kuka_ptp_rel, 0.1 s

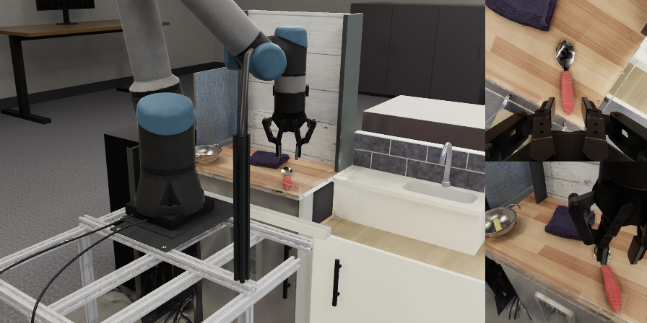R joints -221 -99 145 -136 -90 -70, 322 -99 84, 0 0 -100, 50 -87 0, 34. Camera -753 -760 482, 76 57 -32, 60 -80 0

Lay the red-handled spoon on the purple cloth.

PTP_REL {A1 0.00, A2 0.09, A3 0.09, A4 -0.16, A5 0.01, A6 -0.38}
GRIP(34.3)
